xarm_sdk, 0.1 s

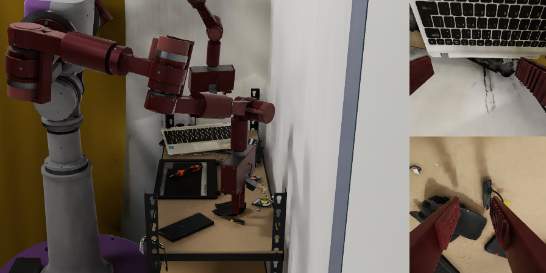R 514 -262 45, 0 0 -100, -38 -93 0, 32. L 440 379 121, -6 23 -97, -98 -22 1, 92. Camera 416 -1781 866, 0 93 -37, 100 0 0
right.set_servo_cartesian([513.7, -262.1, 44.9, -179.8, -0.2, -22.3])
right.set_gripper_position(298)
left.set_servo_cartesian([439.6, 379.0, 121.0, 179.6, 14.0, -77.6])
left.set_gripper_position(848)

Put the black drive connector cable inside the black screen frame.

right.set_servo_cartesian([524.9, -285.4, 42.8, -179.9, -0.1, -25.8])
right.set_gripper_position(296)
left.set_servo_cartesian([441.1, 381.4, 120.2, 180.4, 14.4, -77.4])
left.set_gripper_position(850)
